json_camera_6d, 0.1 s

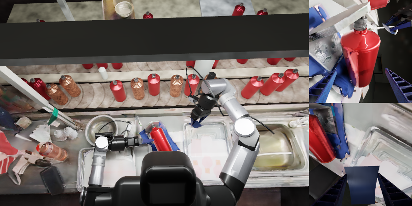R 237 115 1133, -25 65 72, 83 -23 50, 60. L -26 225 1171, 95 -7 30, 27 -27 -92, 99. Camera 1258, -2 -42 -91
{"right": {"position": [0.237, 0.115, 1.133], "rotation": [-0.495, -0.719, 0.488, 0.833, -0.235, 0.501], "gripper": 0.060}, "left": {"position": [-0.026, 0.225, 1.171], "rotation": [-0.146, -0.960, 0.239, 0.268, -0.271, -0.925], "gripper": 0.099}}

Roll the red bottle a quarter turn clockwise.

{"right": {"position": [0.237, 0.116, 1.134], "rotation": [-0.495, -0.719, 0.488, 0.833, -0.234, 0.501], "gripper": 0.019}, "left": {"position": [-0.028, 0.223, 1.172], "rotation": [-0.154, -0.960, 0.233, 0.272, -0.268, -0.924], "gripper": 0.100}}
